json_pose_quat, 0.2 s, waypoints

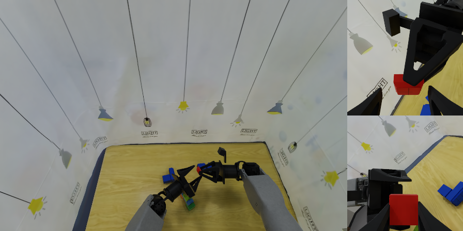R 452 -67 197, 4 100 -8, 70 -9 -71, 31. L 448 -43 193, 61 -79 3, -64 -52 -57, 54. Base. Camera 157 60 931, 64 -1 -77, 0 -100 1
{"right": {"position": [0.452, -0.067, 0.197], "rotation": [0.622, -0.687, -0.264, -0.268], "gripper": 0.031}, "left": {"position": [0.448, -0.043, 0.193], "rotation": [0.110, 0.504, -0.478, 0.711], "gripper": 0.054}, "base": [0.000, 0.000, 0.000]}

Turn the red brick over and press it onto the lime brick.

{"right": {"gripper": 0.000}, "left": {"position": [0.449, -0.044, 0.194], "gripper": 0.055}}
